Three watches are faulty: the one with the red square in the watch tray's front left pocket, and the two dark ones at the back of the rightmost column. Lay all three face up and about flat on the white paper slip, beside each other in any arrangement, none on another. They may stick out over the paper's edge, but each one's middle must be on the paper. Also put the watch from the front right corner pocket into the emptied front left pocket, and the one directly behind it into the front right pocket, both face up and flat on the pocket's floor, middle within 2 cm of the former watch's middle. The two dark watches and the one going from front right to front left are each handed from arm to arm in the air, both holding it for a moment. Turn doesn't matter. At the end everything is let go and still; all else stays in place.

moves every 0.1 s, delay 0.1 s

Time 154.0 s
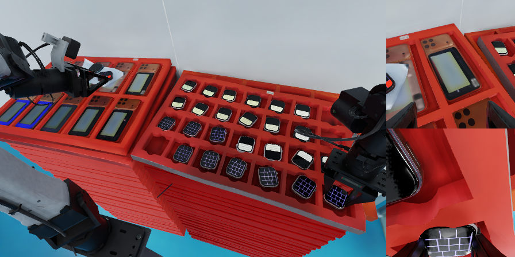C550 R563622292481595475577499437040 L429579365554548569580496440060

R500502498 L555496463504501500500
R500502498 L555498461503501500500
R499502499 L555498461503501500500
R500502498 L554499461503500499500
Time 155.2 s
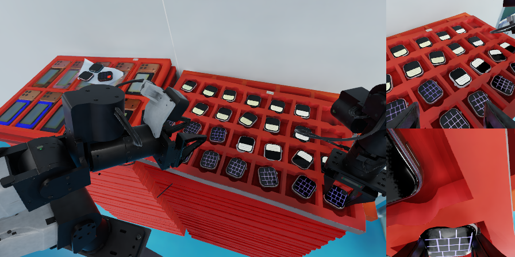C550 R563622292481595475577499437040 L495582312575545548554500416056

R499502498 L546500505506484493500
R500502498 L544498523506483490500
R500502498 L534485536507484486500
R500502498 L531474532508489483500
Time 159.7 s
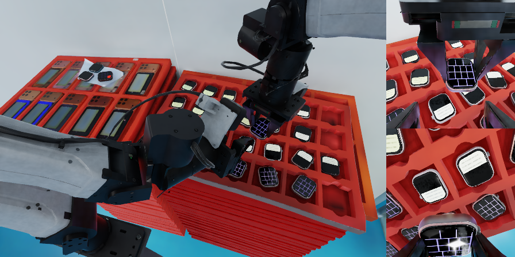C550 R525595325487599495570505429040 L513587316570538560565501424056

R502488496496507492490
R507490492497505494490
R507491492498503495490
R505492493499502497490
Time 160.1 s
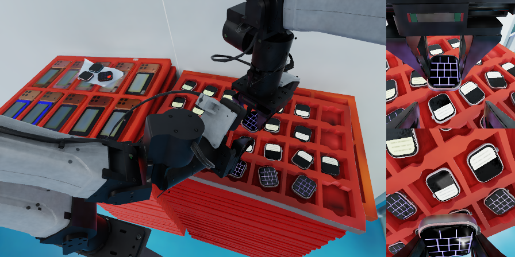C550 R523593327492599494566501425040 L513587316570538560565501424056

R504492495499501497490
R503492495
R502492496
R501493498
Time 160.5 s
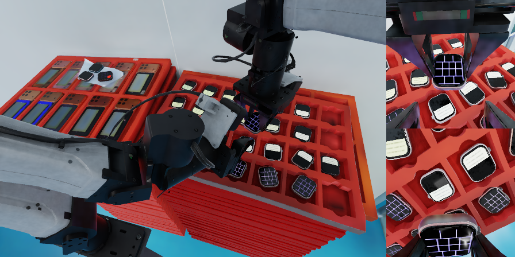C550 R524592326494600492566498425040 L513587316570538560565501424056

R500495499
R500496501
R500497501
R499497501
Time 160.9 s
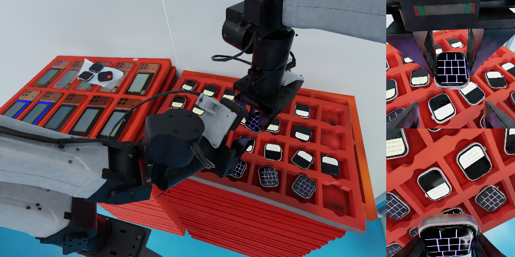C550 R524592325495600492565497424040 L513587316570538560565501424056

R499499501
hold
L503502502
L506504505
L512505509
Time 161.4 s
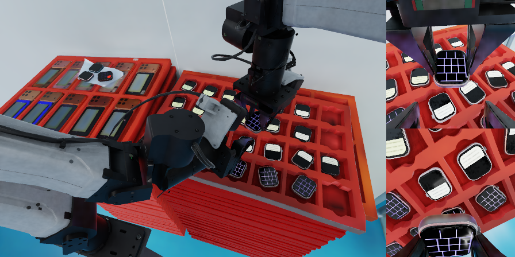C550 R524591325495600492565497424040 L513589316569540560565502424056

L518501513
L524495515502500495500
L528491516502501493500
L526488514503501492500
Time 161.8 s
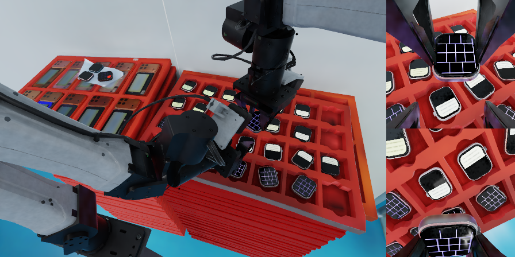C550 R524591325495600492565497424040 L516595320567544560566503425056

L522488513503501493500
L516487508503501493500
L512485505502501494500
L510485503502501494500
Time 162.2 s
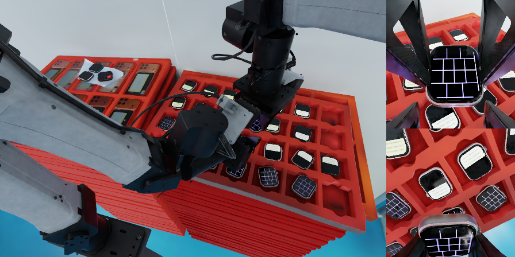C550 R524591325495600492565497424040 L519596322568543560565503424056

L509486503502500495500
L508487503502500495473
L508487503502500495473
L506489502502500496486
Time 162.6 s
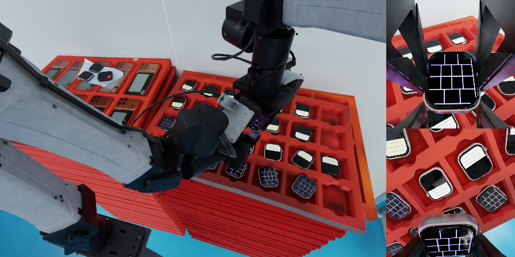C550 R524591326495600493565498424040 L520595322569542559565502424037

L506490502502500496492
L505490502501500496492
L505490502501500496492
L505491501501500497490
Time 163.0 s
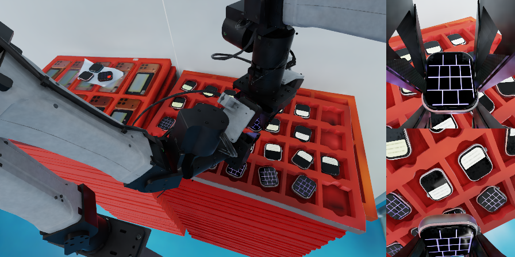C550 R524591326495600493565498424040 L521595323569542560565502424037

L504491502501500497490
L504491501501500497490
L504492501501500497490
L504492501501500497490
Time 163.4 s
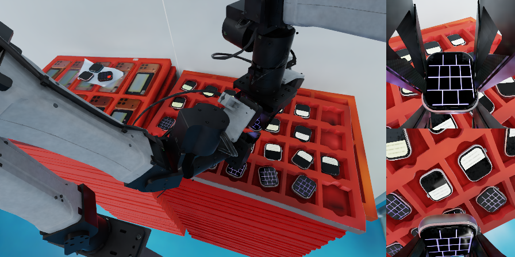C550 R524591326495600493565498424040 L521594323569541560565502424037

L504492501501500497490
L503493501501500497490
L503493501501500497490
R499502499 L503494501
R499502499 L502494501501500497520
R499502499 L502494501501500497520
R499502499 L502496500501500498514
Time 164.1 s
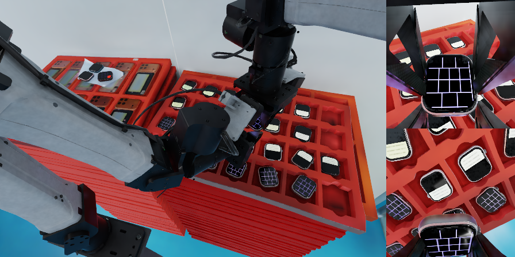C550 R524590327495600495565500424040 L522592323570538560565500424056

R501503496 L497503499
R501503496 L497503499
R500503496 L497503499
R501503496 L494502496
R501503496 L490500493
R501503496 L481495486
R501503496 L472491481
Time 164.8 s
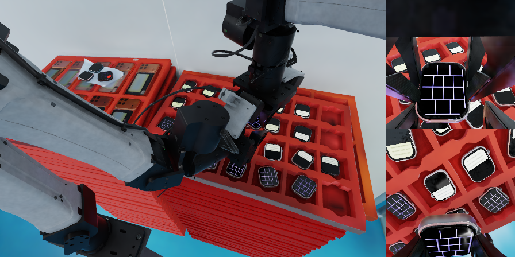C550 R524590327495600495565500424040 L522590323571537560565499424056

R500502497 L471499480499499504500
R501502498 L472516484497499510500
L476535489494498515500
R502501501 L479545493493498518500
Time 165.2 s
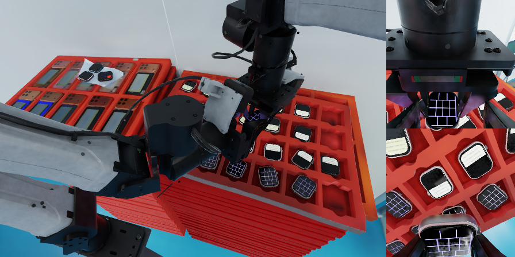C550 R523591325494599492565498424040 L519576318576523561564495423056

R502501502 L481549494493498518500
R502501503 L481549495493499518500
R502501503 L481549495493499518500
R502501503 L481548495493499518500
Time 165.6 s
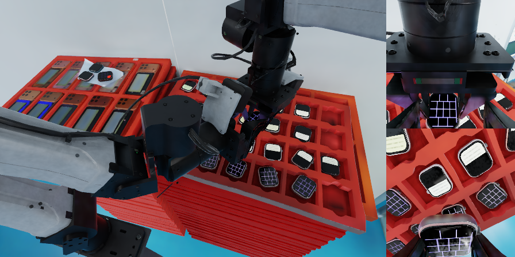C550 R523591325494599492565498424040 L518577318575524561564496423056

R502501503 L484544495494499517500
R502500503 L488535496495499514500
R502500503 L491526497496500511500
R501499503 L494519497497500509500
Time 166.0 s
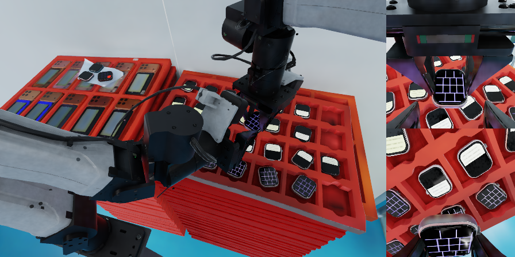C550 R523591325494599492565497424040 L515585317572533561565499424056

R501499502 L496513498498500506500
R501499502 L498508498499500504500
R500498502 L499503499
R500498501
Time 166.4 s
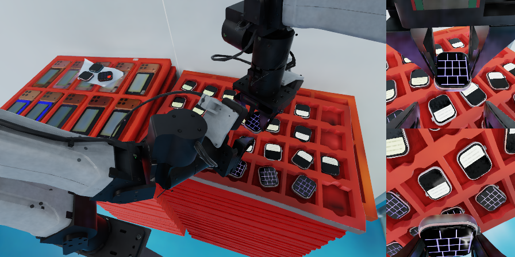C550 R524592325495600492565497424040 L513588317569539561565501424056

R500498502
R500498501 L501497501
R500498501 L501497501
R500498501 L501497501
R499498501 L501497501
R499498501 L501497501
R499498501 L501497500
R500498501 L501497500
L501497501
L501497500
L501498500
L506499504
L511502507
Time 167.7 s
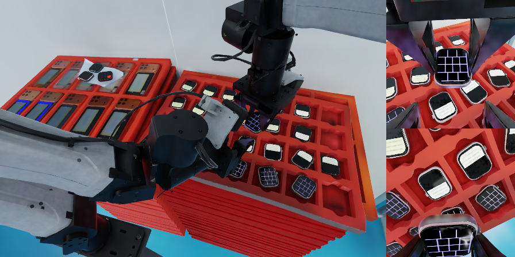C550 R524592325495600492565497424040 L513588317569539561565502424056

L518505512
L524504516
L524500517500501497500
L522498515501502496500
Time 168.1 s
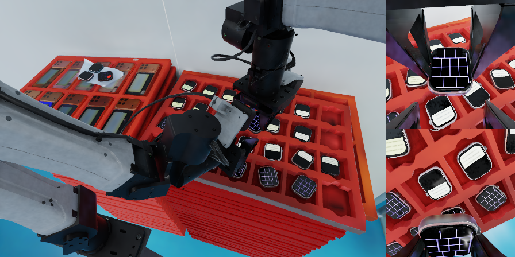C550 R524592325495600492565497424040 L517592320568541561566502425056

L515496509501502497500
L510497505501502498500
L506496503
L505497502
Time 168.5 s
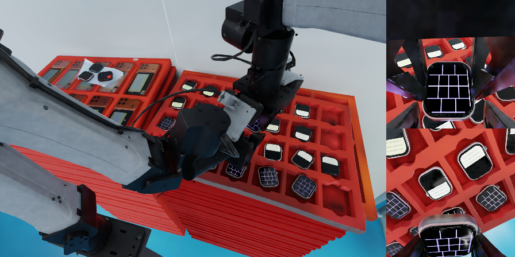C550 R524592325495600492565497424040 L521592322568540561566501425056

L504498502500502499473
L504499502500502499473
L503499502500501499485
L504499500500501499490
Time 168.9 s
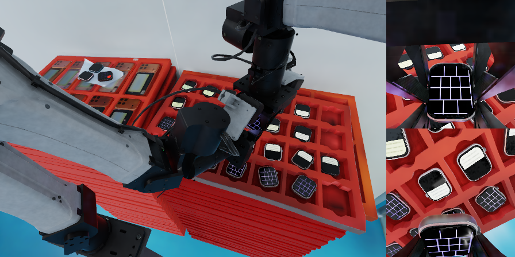C550 R524592326495600492565497424040 L521592323569539561566502425039

R498499500 L503499500500501499490
R498499499 L502499499500501499490
R497499499 L502499499
R497499499 L501499499
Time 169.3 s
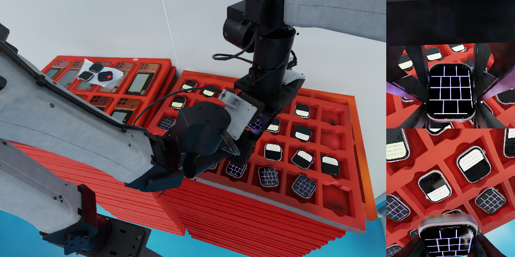C550 R525591326496600493565497424040 L522592323569539561566501425039

R497499499 L501499499
R498499499 L501499499
R498499499 L501499499
R498499500 L501499499
R498499500 L501499499
R498499500 L501499499
R498500500
R497500500
R498500500
R498500500
R498500500
R498500500
R498500499
R498500499
hold
R499500499
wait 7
R499500499500500501514
R499500499500500501512
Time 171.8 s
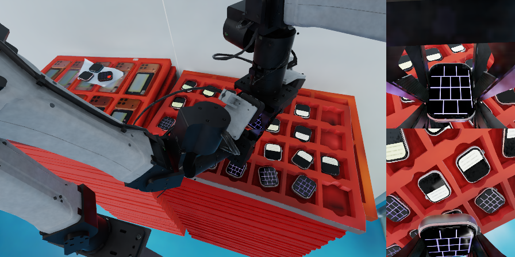C550 R525591326496600492565497424042 L522592323569539561565501424039

R499500499500500501509
R501501498 L499500502
R501501498
R501501497
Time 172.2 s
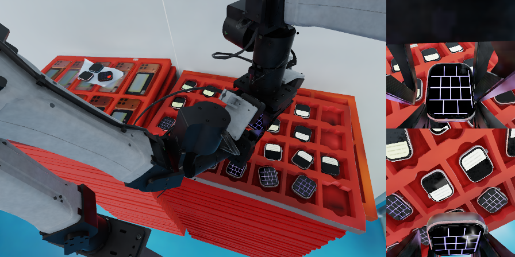C550 R524591326495600494565499424052 L522592322570539560565501424039

R504496501
R508491504
R523489504499508500500 L494497497
R539489503499516499500 L488495492
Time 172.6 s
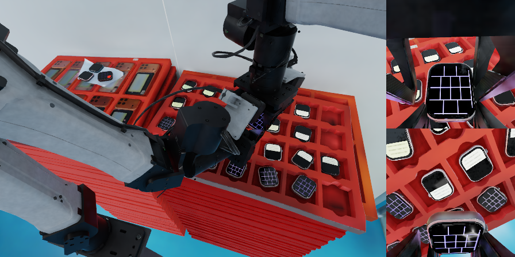C550 R524589326493600493565500424052 L523591323571537560565500424039

R562504492499531498500 L467494487497496504490
R580517484500543496500 L447494484494493507490
R590528479500552494487 L422505497486484514490
R596534479498557491487 L401520518481472521490
